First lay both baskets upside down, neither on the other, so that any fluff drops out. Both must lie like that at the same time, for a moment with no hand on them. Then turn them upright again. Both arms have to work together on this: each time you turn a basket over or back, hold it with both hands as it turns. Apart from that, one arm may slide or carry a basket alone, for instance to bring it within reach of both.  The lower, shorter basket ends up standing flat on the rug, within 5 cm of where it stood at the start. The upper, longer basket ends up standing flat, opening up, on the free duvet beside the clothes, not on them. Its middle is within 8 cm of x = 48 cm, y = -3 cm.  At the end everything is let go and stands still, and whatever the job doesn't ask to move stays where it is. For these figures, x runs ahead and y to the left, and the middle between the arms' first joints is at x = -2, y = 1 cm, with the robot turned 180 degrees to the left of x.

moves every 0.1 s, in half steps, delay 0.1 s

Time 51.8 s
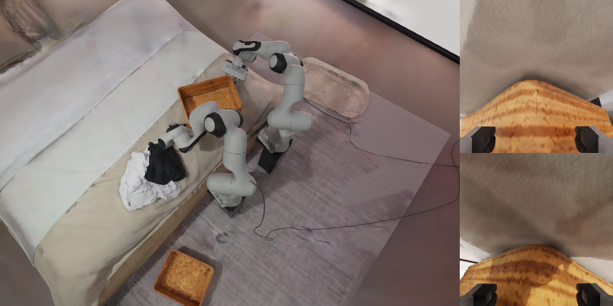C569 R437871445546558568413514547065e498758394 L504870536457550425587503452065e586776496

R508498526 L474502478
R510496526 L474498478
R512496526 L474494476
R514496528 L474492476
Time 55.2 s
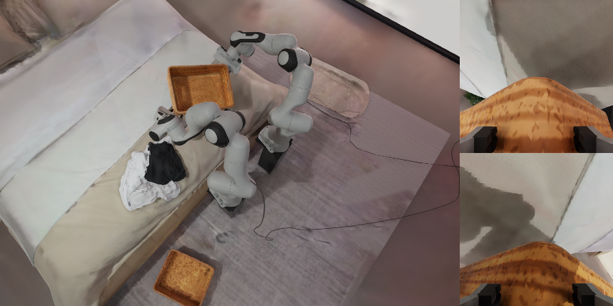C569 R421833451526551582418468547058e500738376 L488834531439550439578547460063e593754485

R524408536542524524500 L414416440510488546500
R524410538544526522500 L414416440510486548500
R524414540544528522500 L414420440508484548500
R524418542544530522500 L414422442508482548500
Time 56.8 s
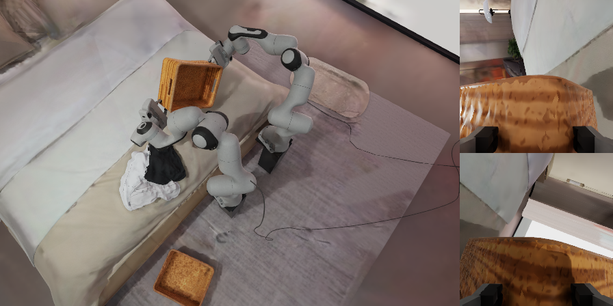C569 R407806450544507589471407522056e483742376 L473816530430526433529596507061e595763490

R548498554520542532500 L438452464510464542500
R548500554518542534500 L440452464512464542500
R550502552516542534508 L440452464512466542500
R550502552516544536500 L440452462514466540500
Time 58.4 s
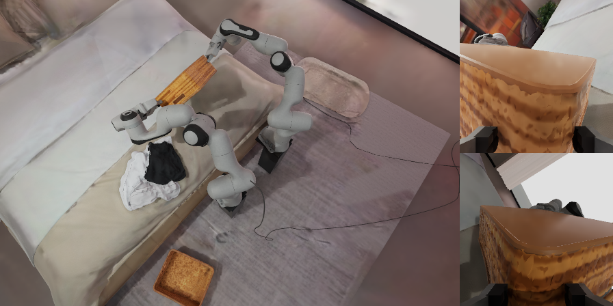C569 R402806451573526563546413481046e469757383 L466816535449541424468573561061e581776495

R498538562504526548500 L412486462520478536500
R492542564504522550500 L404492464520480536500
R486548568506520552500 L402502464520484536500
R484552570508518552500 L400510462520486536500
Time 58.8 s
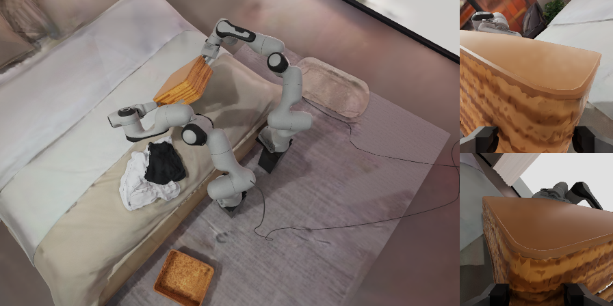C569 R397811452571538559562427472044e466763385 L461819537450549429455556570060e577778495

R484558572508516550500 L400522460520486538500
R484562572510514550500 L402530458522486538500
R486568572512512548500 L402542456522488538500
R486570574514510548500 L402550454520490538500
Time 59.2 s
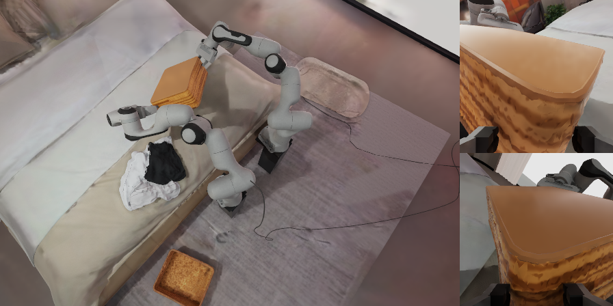C569 R389822454563550559576446464043e465768387 L453826540445554437447535577060e573781496

R500544572510508534500e518518522 L418534448510490530500
R502540576514506530500e518518522 L420538444510490528500
R502540582518504530500 L420544446512490530500
R506526582518504526500 L424536442510490526500
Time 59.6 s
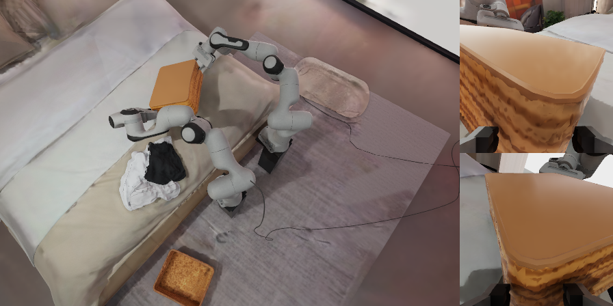C569 R383834455555559560584463459043e464773389 L447835542438555444443517580060e571786496

R504536582520502524500 L422546440510492528500
R504540582522502524500 L420554440510492528500
R510532582520502520500 L424546438506492526500
R514530582518502516500 L428548434504490524500
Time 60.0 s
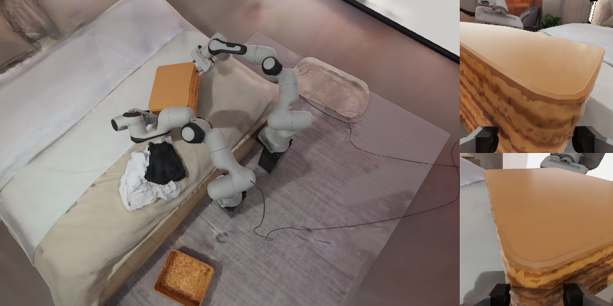C569 R378844457547562564588479457043e463778391 L442844543432554451443502582060e570791497

R518522580518502514500 L432542432502490522500
R524508582516502510500 L436532432500490518500
R530500582514502506500 L442526430496490514500
R534492582512502502500 L446522428494488512500
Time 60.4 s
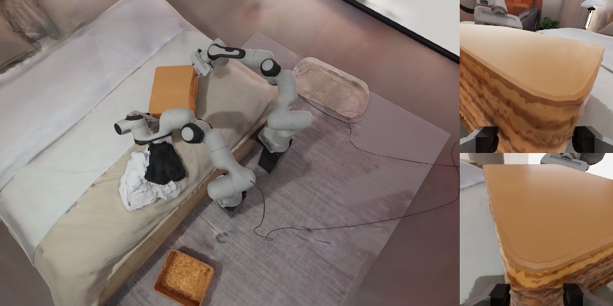C569 R375853457542562566589488455043e463782392 L439851544427552455443492582060e569796497

R536486582510502500500 L448514428492488510500
R540492580508502500500 L448514428490488508500
R540498580508502498500e524516520 L450516428490488506500e468516492
R542500580506502498500e526520522 L450514428490488506500e466514490
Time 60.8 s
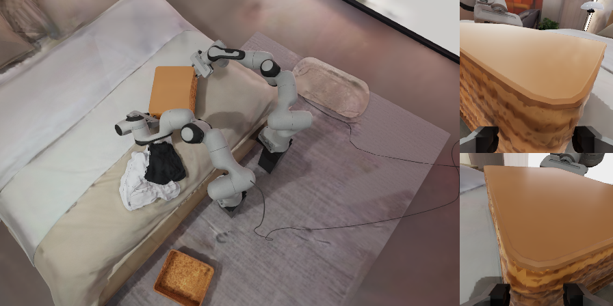C569 R374854458541561568589491455043e462783392 L439854544427552456444490582060e569798497

R544506580 L448516428488488506500
R548508580 L444512426488488508500
R548508578 L442506426488488508508
R550510578 L442506424486490508500
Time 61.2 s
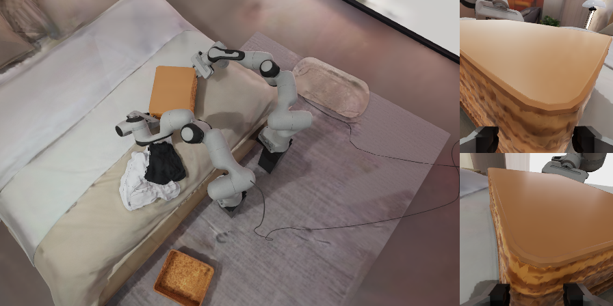C569 R374854458540559570589491456044e462784392 L440857544427553456443489581060e569798497

R550514578 L442508424486490508500
R550512578 L442508422486490508495
R550512578 L442508422486490508495
R550512578e532526526 L442508422486490506495
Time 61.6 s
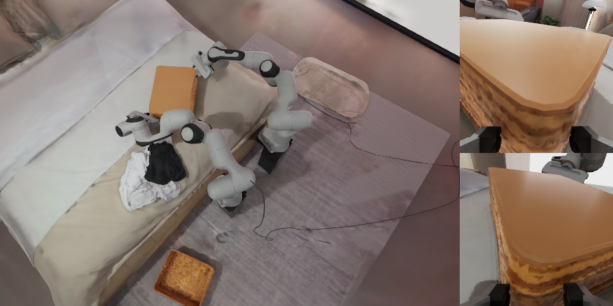C569 R374855458540559570589491456044e462784392 L440857545427552457443488581056e569798497

R550512578e532524526 L442508422484490506495e462512490
R550512578 L442508422484490506495
R550512576 L442508422486490506508
R550512576 L442508422486490504500
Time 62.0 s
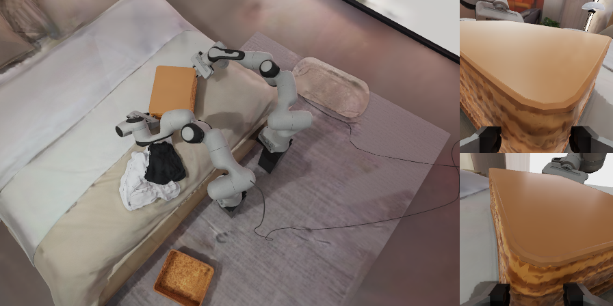C569 R374855459540558570589492456044e462785392 L440857544426551456443488581056e569798497

R550512576 L442508422486490504500
R550512576 L442508422486490504500
R550512576 L442508422486490502500
R550512576 L442508422486490502500
R550512576 L442508422486490502500
R524512544 L468508454486490502500
R500512512 L494508486486490502500
R486508496 L508504504486490502514
R472506478 L520502520488492502500
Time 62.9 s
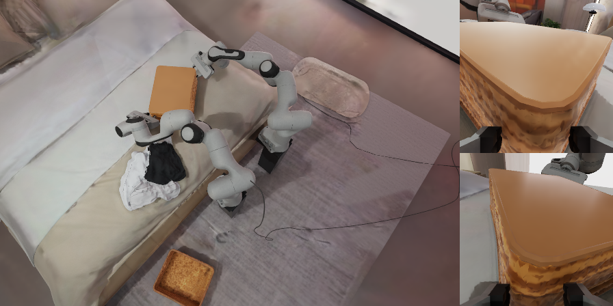C569 R374855458541558570589491455043e462786392 L440857544427551454442489580057e568798497

R462494468496502502524 L524494538490496504506
R458476460498502502524 L530486552490500504500
R458460462498502504513 L532478554490502504500
R462450464e486502490 L530472552490502504500
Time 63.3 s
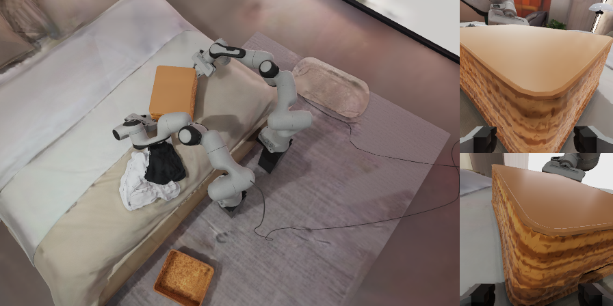C569 R370856454543557570588490454068e458788390 L444855547429551451439490578064e568798497

R474448476494500502500e498498498 L530476540490502504500
R486450486492498500500 L528480530492502504500e502494500
R496438486488490494500 L542476524492498504500e516484504
R500422482486484490500 L558472524492496502500
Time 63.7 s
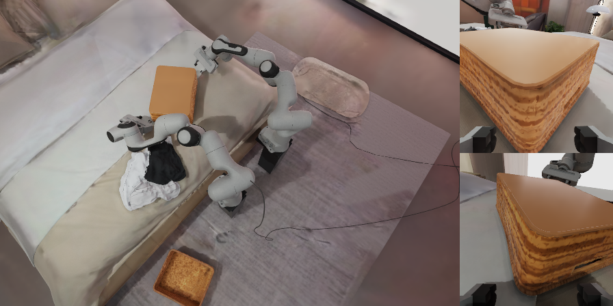C569 R366850449543557570588490454066e456787388 L447852552428550451439490579064e569798497

R510402464484478484500 L584460532494494498500
R520384446484472480500 L606452538494492498500
R540376414480464476500 L620446538494492496500
R556376388478458472500 L626444536494490496500
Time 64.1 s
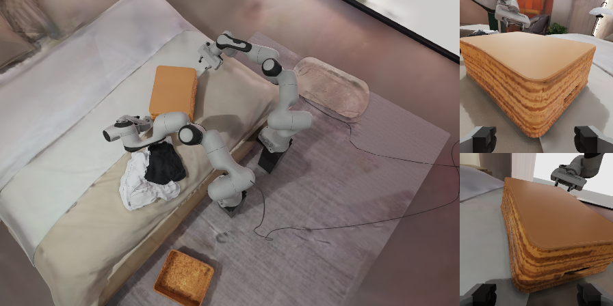C569 R365840444542559570590481462066e459782389 L457848557430550448436490577064e574795498

R578392362480452470500 L626444530494490496500
R596410344482448468500 L622446528494490498500
R612430332484444468500 L618446526494490498500
R620444326486442466500 L618448526494492498500
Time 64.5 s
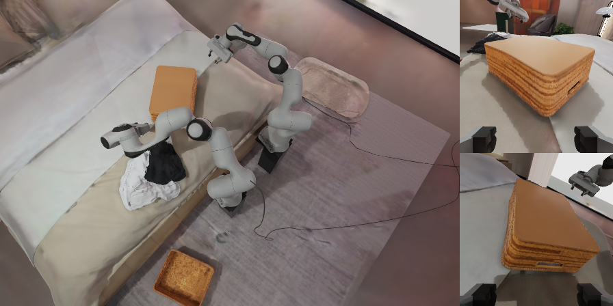C569 R372826424535562570593467483066e469769390 L476840563434551445432492573064e583790499

R626450324488440466500 L616454526494492500500
R626454324490440466500 L616460526494492500500
R618460328492440466500 L618478522494492500500
R608466334494438466500 L618494518494490500500
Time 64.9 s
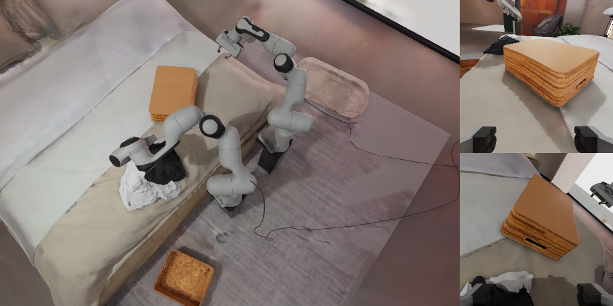C569 R385819398523565572588455512066e483758390 L493834567437551441429493570064e590786499

R596476332496434464500 L618520512494490502500
R588482326496430464500 L618540508494490500500
R578492320498426462500 L620554504494490500500
R570498314500422462500 L620560500494490502500
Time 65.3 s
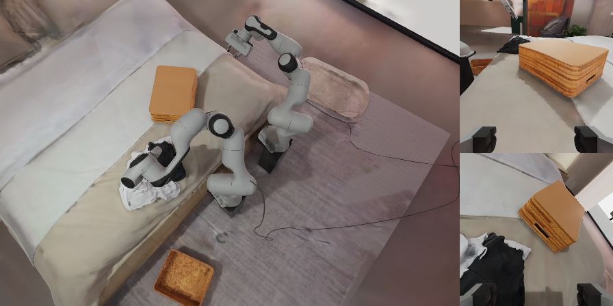C569 R396815371509566575572444540066e490753389 L510836569440551438425494566064e597786499

R562506314504418460500 L618564496494490502500
R554514310504414458500 L616566496492492504500
R550524308506412456500 L614566494492492504500
R550532310508410456500e438478454 L612564494492492506500
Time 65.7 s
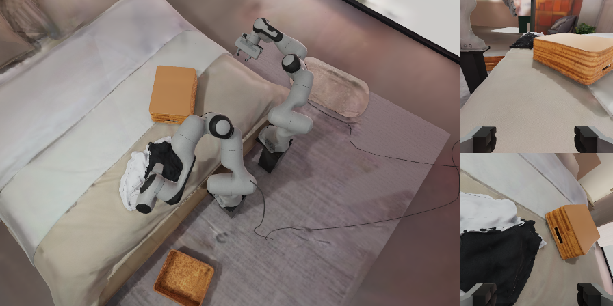C569 R403816343489564576540433563066e487750386 L528845569444550434422495563064e604789498

R554544314512410456500e432474442 L600556496492494506500
R558552318516410456500 L586548498494494504500
R560560328522412458500 L562536502494496504500
R558568338526416460500 L544526504496498504500
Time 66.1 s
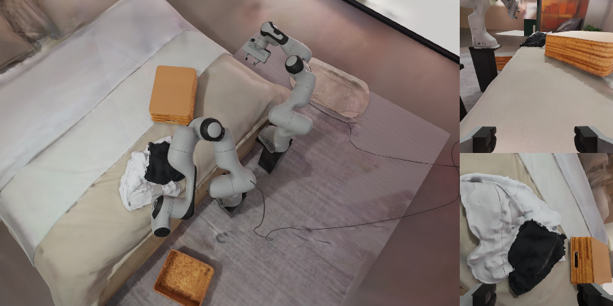C569 R410821313468566568496427568066e474750379 L543853567446548431420496560064e609792498

R552582346530418462500 L524516506
R546592348534418464500 L514510506
R534604354538420466500 L510506506
R520610358540422468500 L508504506
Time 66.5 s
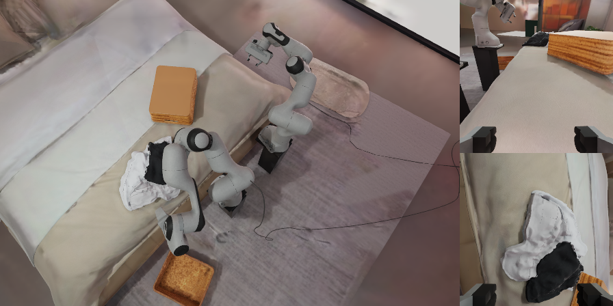C569 R419834288453566558456425550066e460747362 L546855567446547431420495560064e610793498

R502620364542428472500 L508504506
R488624368542434474500 L506506506
R478632372542438474500 L502504506
R476636372542440474500 L498502504
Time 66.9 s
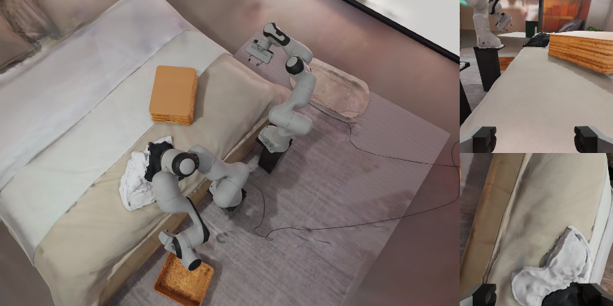C569 R422854267442563551433427514066e446749336 L548856568446546430420496559064e610794498

R476640376538444470500 L496500502
R482644378536450466500 L496496500
R486654380532450460500 L496496500
R488662380528450454500 L500496500
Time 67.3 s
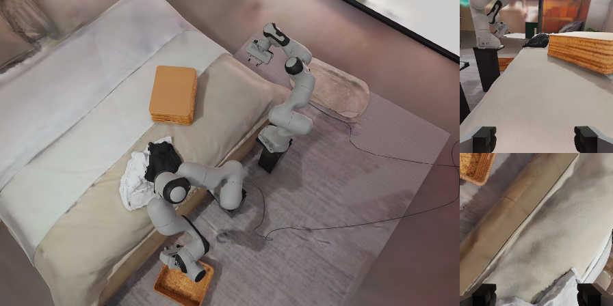C569 R420873248434560545427435479066e438762313 L547856568445546430420495560064e609796498

R504668390522446446500e464630436
R516670398516444438500e470626456
R540670418508440430500
R556666432502438424500
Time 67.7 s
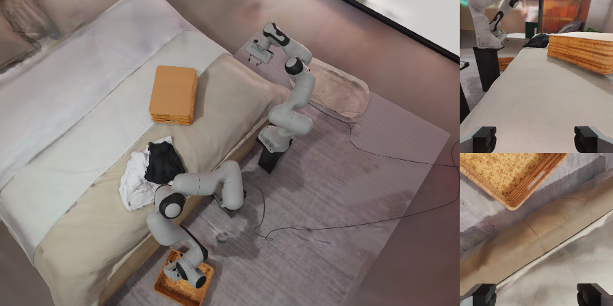C569 R422898233439571534423457452066e432780302 L547856568445546430420495559064e609796498

R580666450494434418500
R596668464490432416500
R598654474486434420500
R592640478482438426500
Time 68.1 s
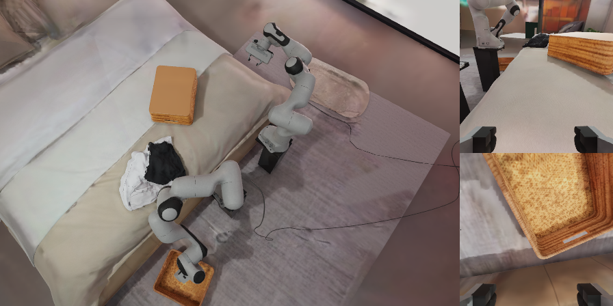C569 R435923227462591518433486427066e429797302 L547856568445546430420495559064e609796498

R576616478482446436500e498602524
R564598476480454444500e506584508
R542566476484466458500
R526542474488474470500
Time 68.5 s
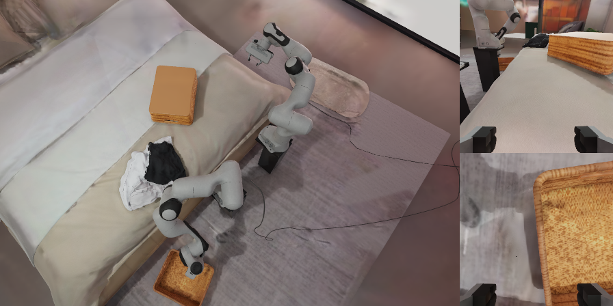C569 R449943227490599506452500412066e428812306 L547856568445546430420495560064e609796498

R510516472490484482500
R500500472492490488500e504498484
R494490478492496492500e502488486
R490486480494498494500
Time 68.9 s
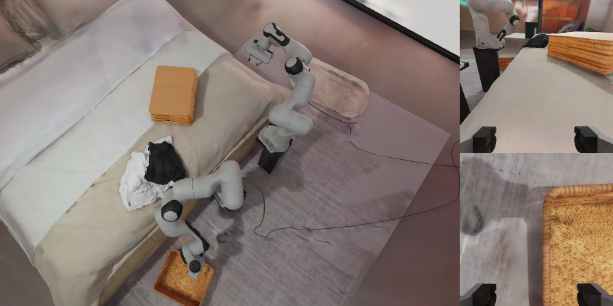C569 R452949226498600503460501409066e429818305 L547856568445546430420495560064e609796498

R488484484494498496500
R488482486494498496500
R488482490
R490486496
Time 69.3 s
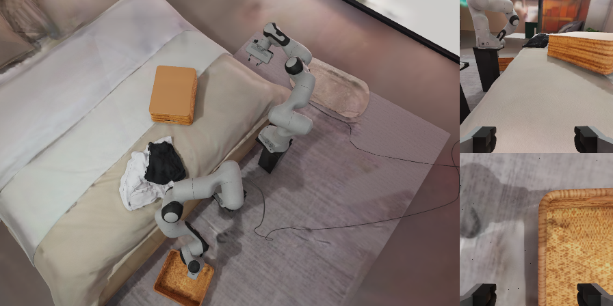C569 R452948224499600500460500408066e430817304 L548856568445546430420495560064e609796498

R494490500
R500496502
R506498504
R508500504
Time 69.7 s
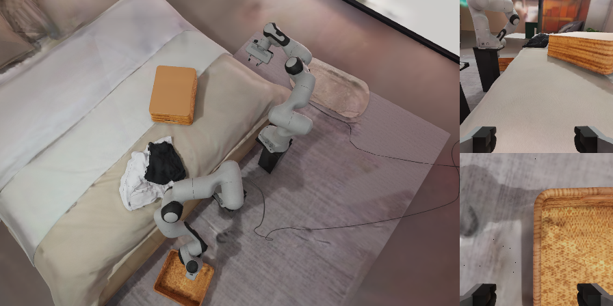C569 R450947223499600499461499408066e429816304 L547856568445546430420495560064e609796498

R506500504
hold
hold
hold
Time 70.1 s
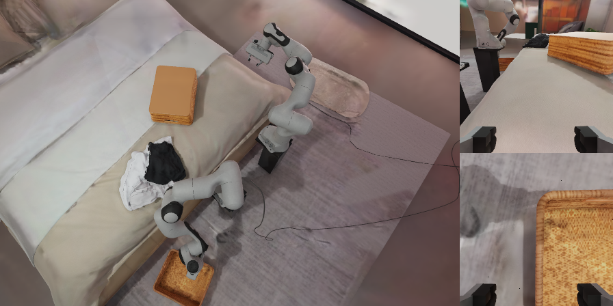C569 R451947224500600500461500408066e430816304 L548856568445546430420495560064e609796498

hold
R490510504
R482520506
R462548514e508520486
R444574516e514538482
R432594518
R430606514
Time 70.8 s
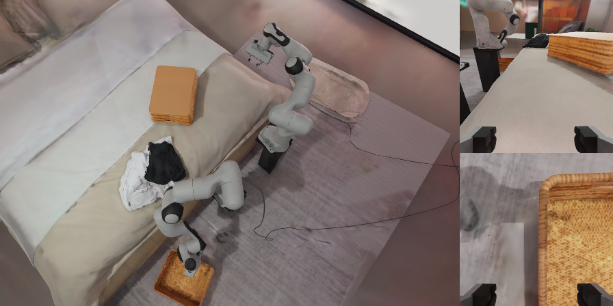C569 R446952227499600500460500408066e430817303 L548856568445546430420495560064e609796498

R450610504
R472616498e538598476
R492614492e544598468
R502612488
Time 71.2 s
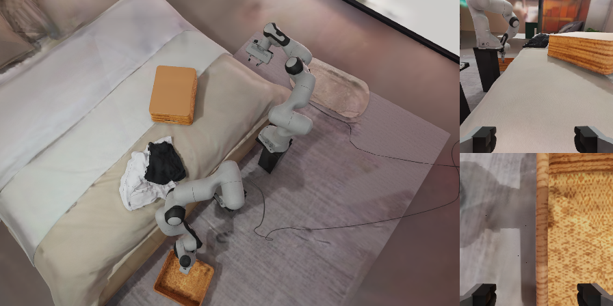C569 R436963231499600501460500408066e432824301 L548856568445546430420495560064e609796498

R506592484500498498489
R506576486500498498489
R504554488
R504538492498498500505
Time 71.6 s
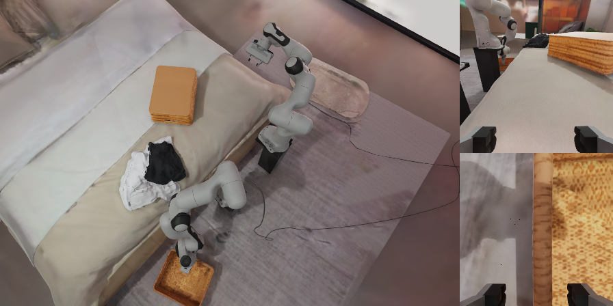C569 R436973230500600501460501408052e437831295 L548856568445546430420495560064e609796498

R504530496
R506526500
R508526502
R512526502
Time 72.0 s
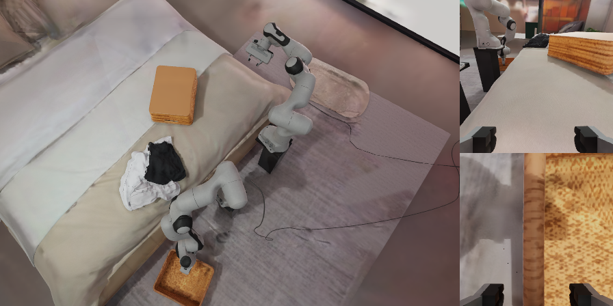C569 R436975229499600500460500408054e438832293 L548856568445546430420495560064e609796498

R512524502
R508518500
R506510498500500500460
R506506498500500500460
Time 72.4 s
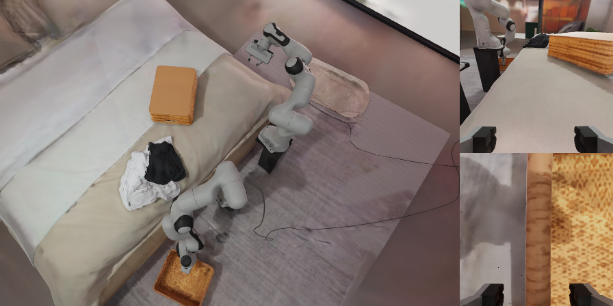C569 R436977229500600500461500408046e439834293 L548856568445546430420495560064e609796498

R512504500502500498462
R514504502502500498483
R516504504502500498492
R516504504502500498492
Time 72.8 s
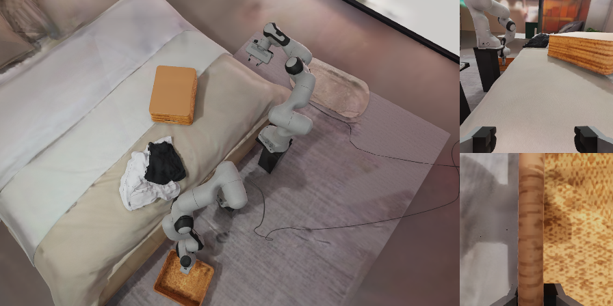C569 R435977228499600500461499408009e440835293 L548856568445546430420495560064e609796498

R516504504502500498492
R516504504
R516504504
R516504504
R516504504
R516504504
R516504504
R516504504
R516504504
R514500502498500500492
R512494500494500502492
R508482494484500506492
R504468490474500510492
R494436490470500512492e470452518
R480406490472500514492e458426528
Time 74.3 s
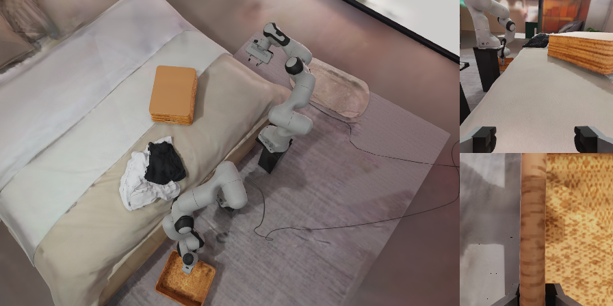C569 R439977227497600492461492408009e439834293 L548856568445546430420495560064e609796498

R472362488476502512492
R464324484480504508492
R466282482486504506491
R474256484492502506489
